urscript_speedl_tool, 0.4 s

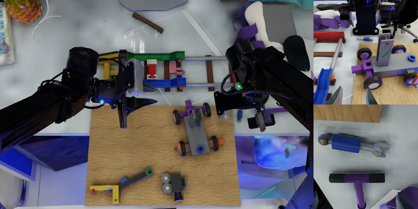R 274 818 324, 34 94 4, -9 -1 100, 73. L -2 735 320, 94 34 6, 6 3 -100, 23. Camera 855, 1 93 37, 100 -1 0

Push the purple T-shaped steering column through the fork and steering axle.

speedl(in_tool([0.003, -0.001, 0.020, 0.01, -0.02, 0.02]), a=5) # right
rq_move(38) # right
speedl(in_tool([0.000, 0.000, 0.000, 0.00, 0.00, 0.00]), a=5) # left
rq_move(188) # left
